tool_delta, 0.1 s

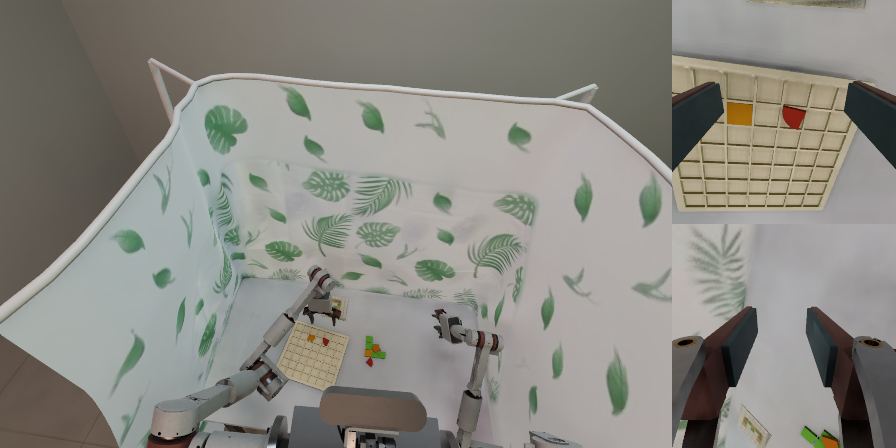R 393 1182 632, -2 81 59, 14 59 -80, 36. L -32 1234 651, 9 100 -5, 98 -9 -16, 78. Camera 1300, 1 72 69, 100 -1 0

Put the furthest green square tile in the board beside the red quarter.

R500500500500500500502 L499594524504500503500
